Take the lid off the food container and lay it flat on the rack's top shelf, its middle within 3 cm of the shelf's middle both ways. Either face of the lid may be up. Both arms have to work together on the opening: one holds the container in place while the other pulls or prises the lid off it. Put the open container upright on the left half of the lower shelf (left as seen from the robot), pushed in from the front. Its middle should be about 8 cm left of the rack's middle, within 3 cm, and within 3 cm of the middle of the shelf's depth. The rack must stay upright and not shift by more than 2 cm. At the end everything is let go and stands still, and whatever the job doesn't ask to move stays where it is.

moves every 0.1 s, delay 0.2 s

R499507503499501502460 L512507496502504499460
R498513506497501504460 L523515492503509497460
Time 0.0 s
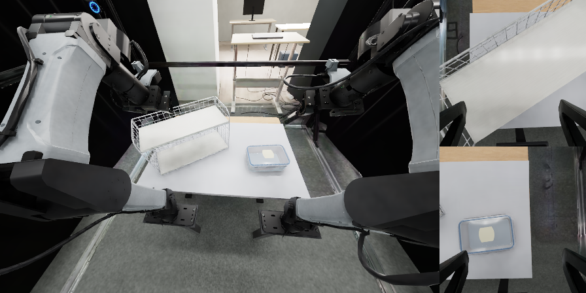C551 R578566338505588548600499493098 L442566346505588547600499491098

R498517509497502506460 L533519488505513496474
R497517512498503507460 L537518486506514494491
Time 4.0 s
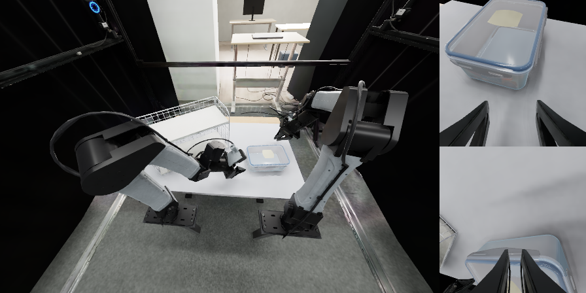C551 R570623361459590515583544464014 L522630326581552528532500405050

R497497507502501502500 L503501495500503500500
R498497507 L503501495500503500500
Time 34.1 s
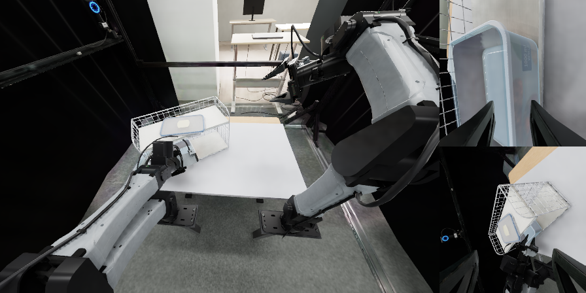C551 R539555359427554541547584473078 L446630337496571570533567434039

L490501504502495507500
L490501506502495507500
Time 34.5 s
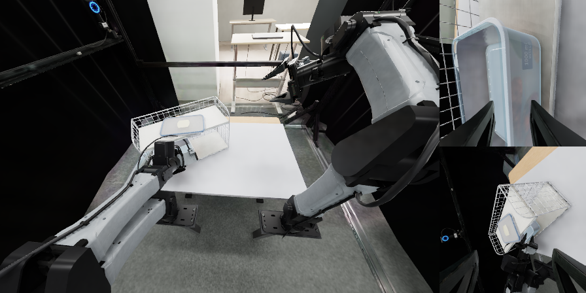C551 R539555359427554541547584473078 L444629339491568573532571437039

L492502503501496507500
L493502500500497505500
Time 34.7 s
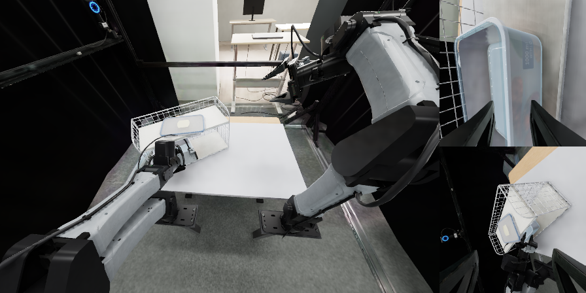C551 R539555359427554541547584473078 L443629341489566574532573439039

L494502498499497504500
L495501499499497503500
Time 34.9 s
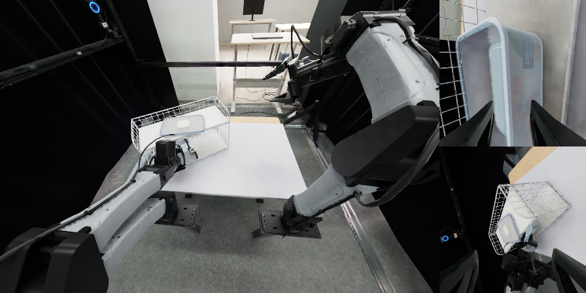C551 R539555359427554541547584473078 L443629341488566574531574440039

L495501499499497503500
L496501499499497503500
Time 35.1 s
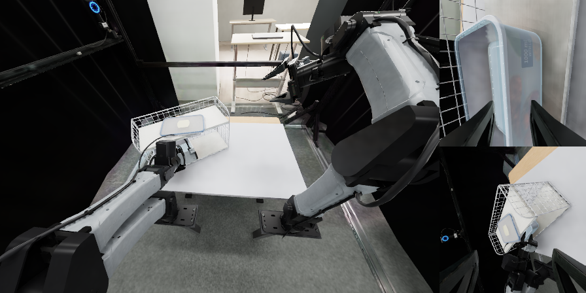C551 R539555359427554541547584473078 L442629341487566574530574440039

L496501499500498503500
L497500500
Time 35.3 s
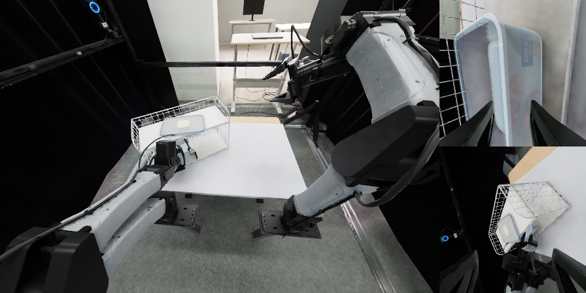C551 R539555359427554541547584473078 L442630341486566574530574440039

hold
hold
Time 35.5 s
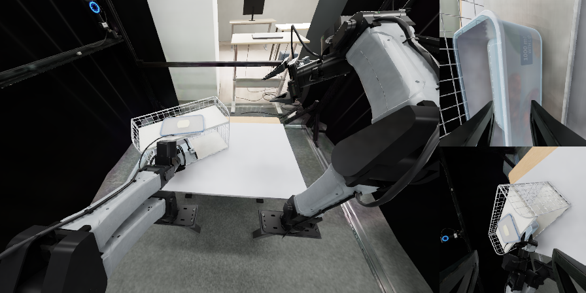C551 R539555359427554541547584473078 L441630341484566574530574440039

hold
hold
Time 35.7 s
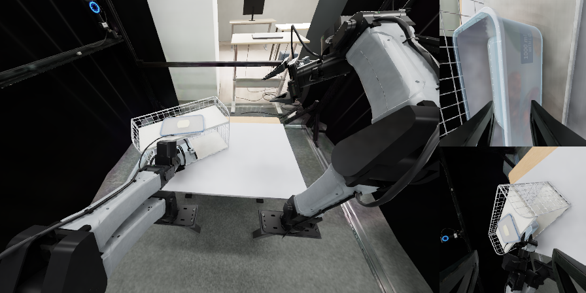C551 R539555359427554541547584473078 L441630341484566573529574440039

hold
L503495493
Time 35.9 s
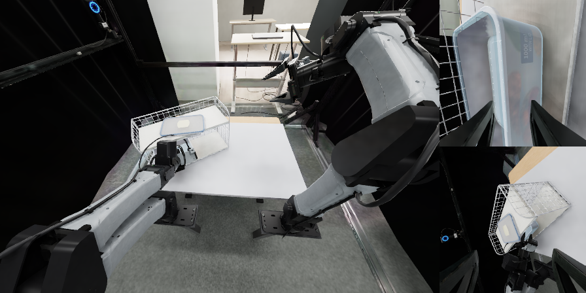C551 R539555359427554541547584473078 L441630341483566574529575440039

L504489486
L509479477500500499516
L513468476503500498516
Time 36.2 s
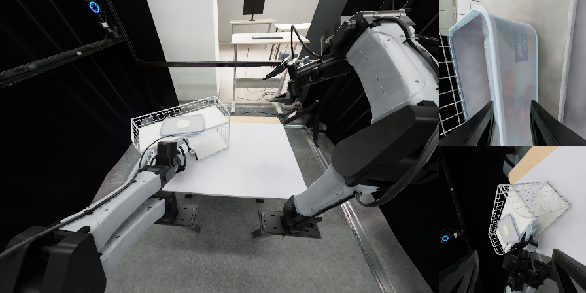C551 R539555359427554541547584473078 L442631337483568571528572437039

L524458479506502497529
L532450482509503496522
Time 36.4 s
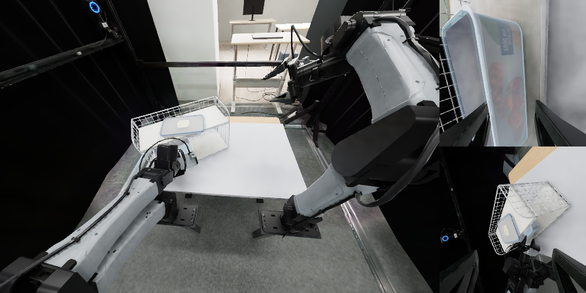C551 R539555359427554541547584473078 L444629331484571569525570433054

L529455489509501495511
L519463496509496494500
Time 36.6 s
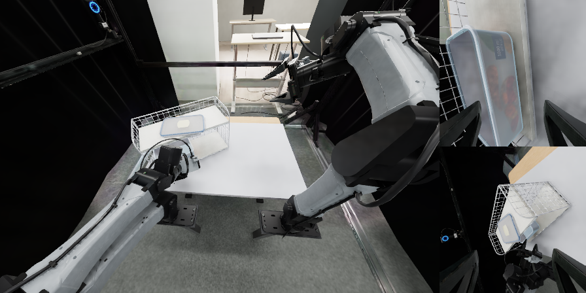C551 R539555359427554541547584473078 L451624326490571569518570431076

L511472499507493495500
L509479499505495496500
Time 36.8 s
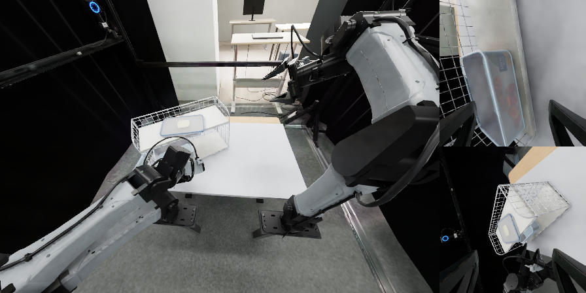C551 R539555359427554541547584473078 L455619324493569572518572433077

L508481500504496496500
L507482500504496496500
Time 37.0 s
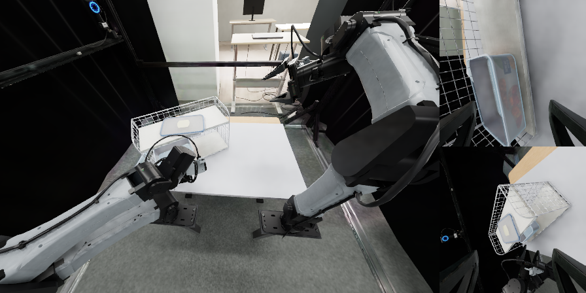C551 R539555359427554541547584473078 L457618324493568573518573434077

L507483500503497496500
L507484500503498496500
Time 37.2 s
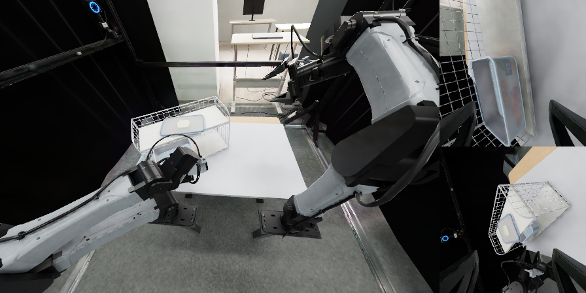C551 R539555359427554541547584473078 L458617323493567573518573435077

L507484500503499496500
L508485500502499497500
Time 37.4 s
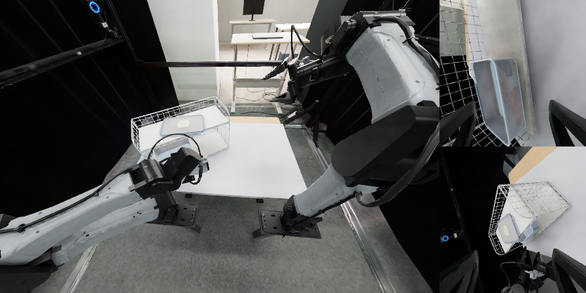C551 R539555359427554541547584473078 L459616323493567574519574435077

L505486501502499497500
L503487501502498497500
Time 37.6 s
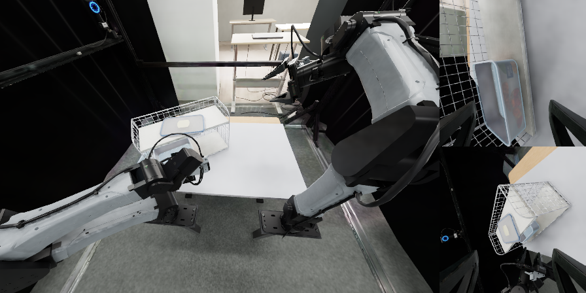C551 R539555359427554541547584473078 L461615322494567574519574435077

L502488501501498497500
L502488502501499497500
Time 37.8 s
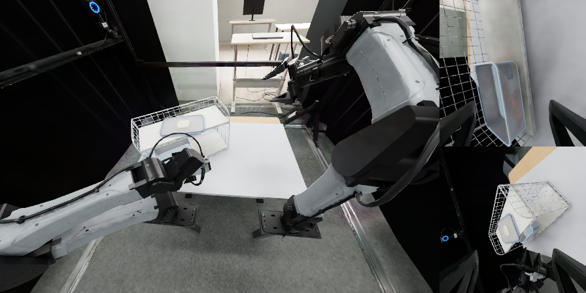C551 R539555359427554541547584473078 L461615322494567574519574435077

L502489502
L502490502
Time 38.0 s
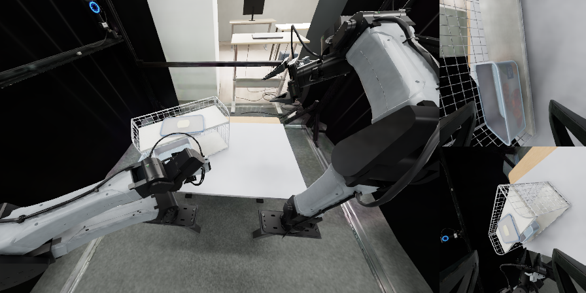C551 R539555359427554541547584473078 L461614322494567574520574435077

L501492501
L500496500
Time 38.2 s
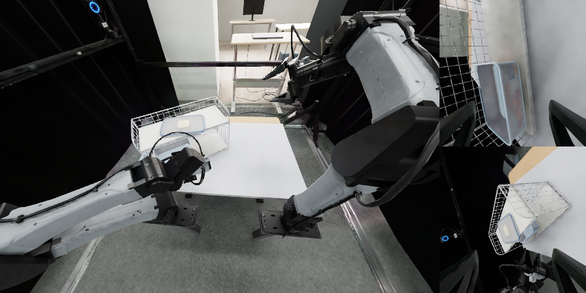C551 R539555359427554541547584473078 L461613323495566575520574436077

hold
hold
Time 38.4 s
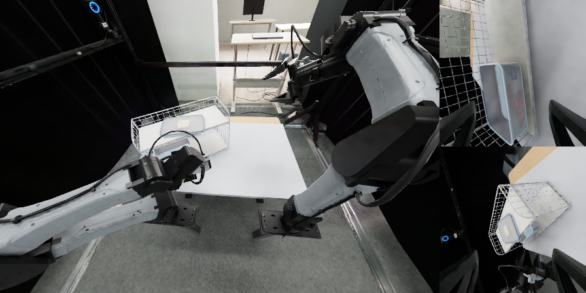C551 R539555359427554541547584473078 L462612323495566575521574436077

hold
hold
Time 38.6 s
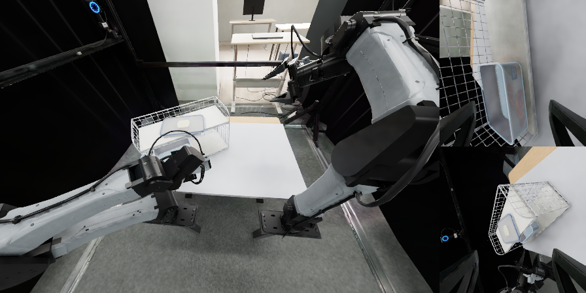C551 R539555359427554541547584473078 L461612323495566575521574436077

hold
hold
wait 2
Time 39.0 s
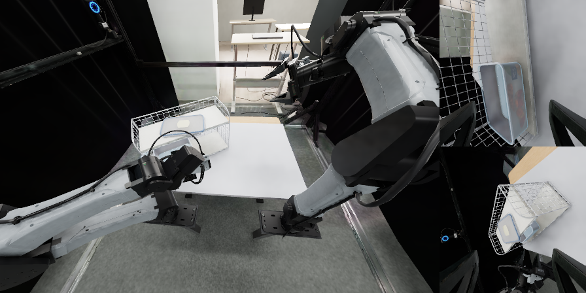C551 R539555359427554541547584473078 L461612323495566575521574436077

hold
hold
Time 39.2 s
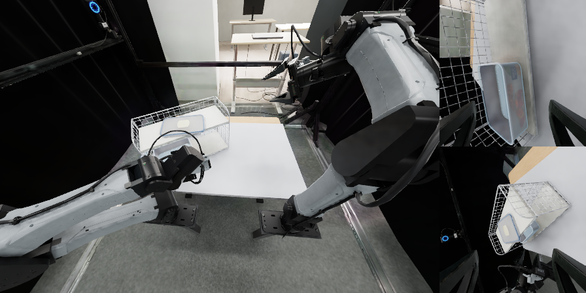C551 R539555359427554541547584473078 L462612323495566575521574436077

hold
hold
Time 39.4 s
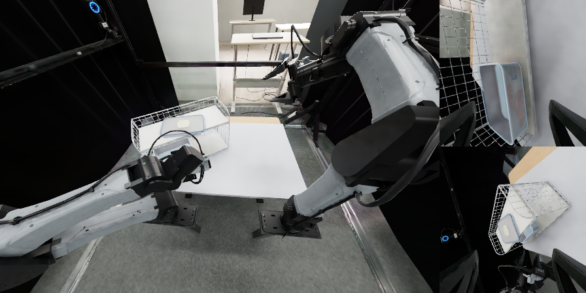C551 R539555359427554541547584473078 L462612323495566575521574436077

hold
hold
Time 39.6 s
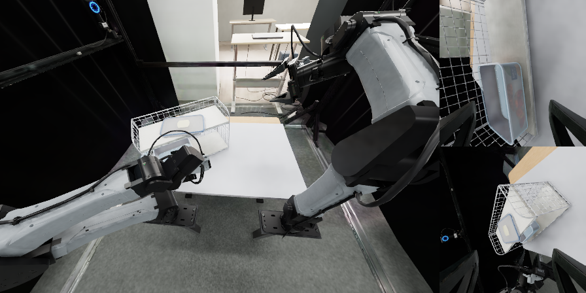C551 R539555359427554541547584473078 L462612323495566575521574436077

done
